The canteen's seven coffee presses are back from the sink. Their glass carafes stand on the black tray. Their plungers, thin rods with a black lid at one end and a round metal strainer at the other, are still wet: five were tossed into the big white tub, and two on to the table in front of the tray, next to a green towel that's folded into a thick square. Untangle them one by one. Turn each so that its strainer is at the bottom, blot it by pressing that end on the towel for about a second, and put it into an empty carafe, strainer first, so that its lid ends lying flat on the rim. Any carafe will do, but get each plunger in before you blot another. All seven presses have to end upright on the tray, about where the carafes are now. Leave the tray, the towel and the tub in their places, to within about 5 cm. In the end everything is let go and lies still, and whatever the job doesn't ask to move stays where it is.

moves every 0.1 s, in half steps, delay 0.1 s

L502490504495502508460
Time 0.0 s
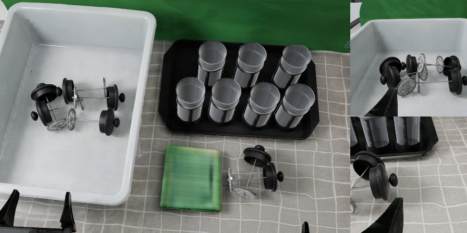C565 R583719286509533594599504489100 L433702301505511599600501495100

L503480510489504515460
L504466520480506526460
L506458528475508534466
L507456536473510538478
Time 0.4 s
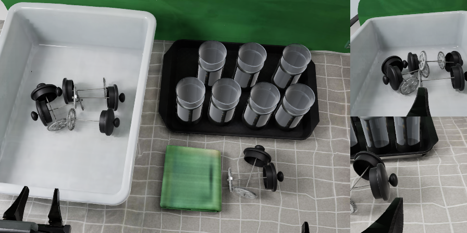C565 R583719286509533594599504489100 L433699303505518598599510493048

L507458540471512541492
L508464546471514541500
L508468551471516539500
L511474557471518539500
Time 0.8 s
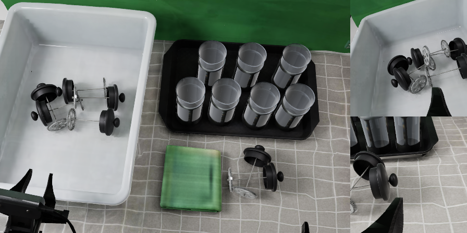C565 R583719286509533594599504489100 L434692309506534594594529484033

L513478561471520537500
L513484565471520535500
L514488567471520535500
L514494571473520534500
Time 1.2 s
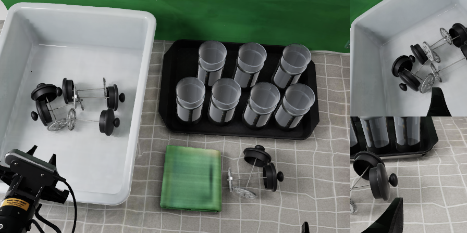C565 R583719286509533594599504489100 L436688319506550586583545468033

L516500573473522534500
L516508575473524534500
L518512575471524533500
L520520577471526533500
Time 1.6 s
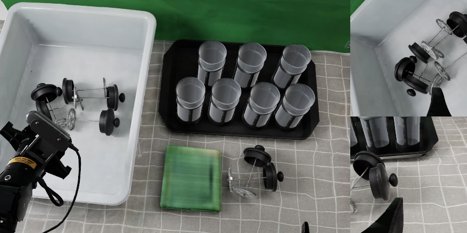C565 R583719286509533594599504489100 L438688331505564577569553452033

L520526577471528533500
L520536577471528533500
L522540574472530530500
L522546572472530528500
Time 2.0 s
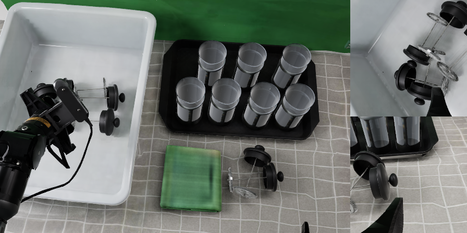C565 R583719286509533594599504489100 L441694344503577564551554433033

L524550568472530526500
L518538547480522520500
L518542543479522518500
L518548547478522520500
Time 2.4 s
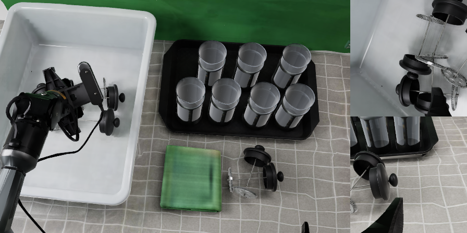C565 R583719286509533594599504489100 L443701355501585553533550420033

L515542539481520516500
L517544533481518516500
L514542529483518513500
L514540529485518511500
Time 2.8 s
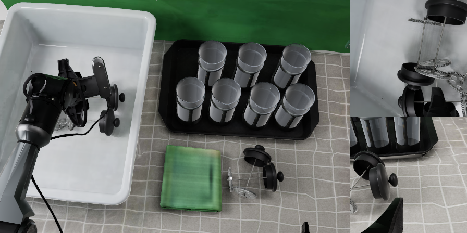C565 R583719286509533594599504489100 L445708361498590544521543412033

L512536523487516509500
L511526515491512507500
L511520511491508507500
L511518509492508505500
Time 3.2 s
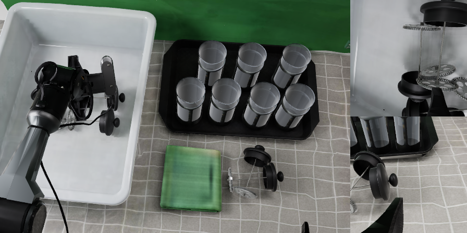C565 R583719286509533594599504489100 L446714365497592538512539408033

L509518507492508505500
L507518507492508505500
L509518507492506505500
L509516507492506505500
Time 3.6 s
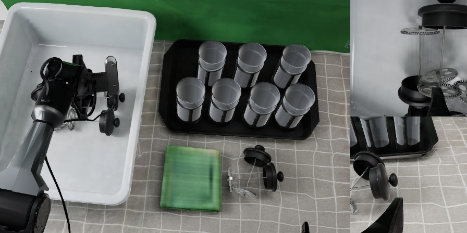C565 R583719286509533594599504489100 L447717367496593536508536407033

L508514505494506504500
L506510501496504502500
L506506500
L504502500
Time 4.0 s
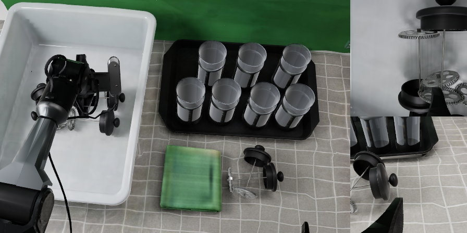C565 R583719286509533594599504489100 L448718368495594534505534406033

L504502500
L506502500
L506502500
L504502500
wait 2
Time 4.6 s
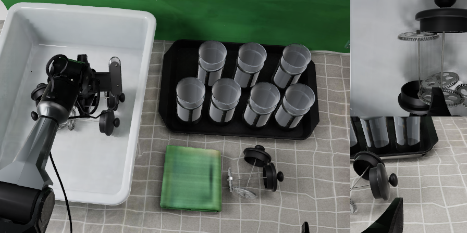C565 R583719286509533594599504489100 L448719368495594533505533406033

hold
hold
L495518506498500500500
L489536515496500500500
L486560521494498500500
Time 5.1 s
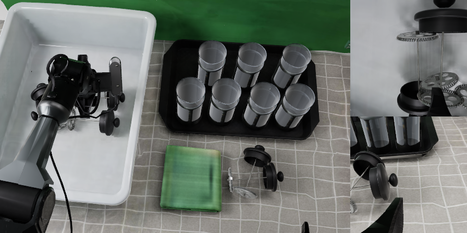C565 R583719286509533594599504489100 L448720368495595532504532405033

L484576529
L488554525
L490546523502498500500
L490544519
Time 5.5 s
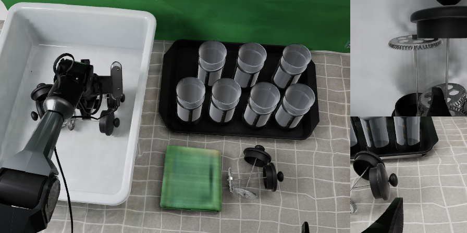C565 R583719286509533594599504489100 L447730371494596529504529404033

L489542517
L489540515
L491530511
L493522509
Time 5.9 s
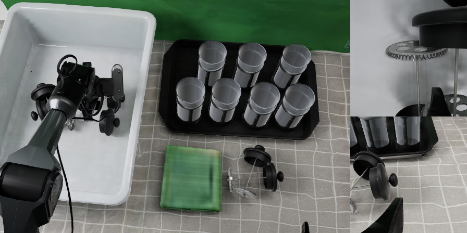C565 R583719286509533594599504489100 L447736373494596528504529404033

L493514507
L492508505
L492506505
L492506503
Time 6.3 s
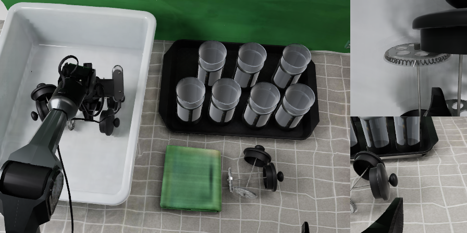C565 R583719286509533594599504489100 L447738373494596529504529404033

L492506503
L492504503
L494502502500498498467
L496502502500498498467
L498500502500500500482
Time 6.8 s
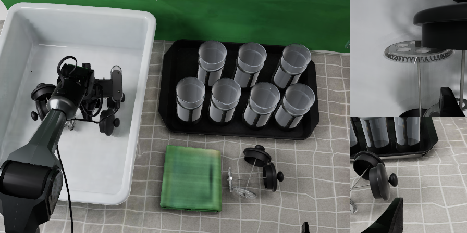C565 R583719286509533594599504489100 L446739374494596529504529404011

hold
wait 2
L502486502
L502474502
L500454500
